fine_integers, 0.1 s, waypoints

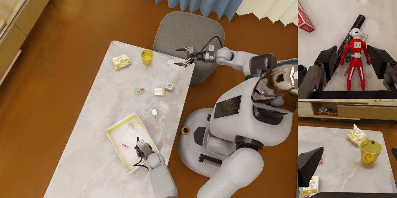R 381 -352 264, 95 14 -28, 14 -99 -1, 98. L 435 236 36, 40 -27 -88, -63 -77 -5, 50. Camera 361 324 1360, 8 -30 -95, -96 -29 1
38051,-35222,26378,-24342,-1691,-18304,9840,43501,23582,3648,27562,-10069,7318,4968

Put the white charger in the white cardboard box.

37997,-35120,26453,-24342,-1695,-18302,9840,43501,23582,9648,26583,-10034,7425,5080
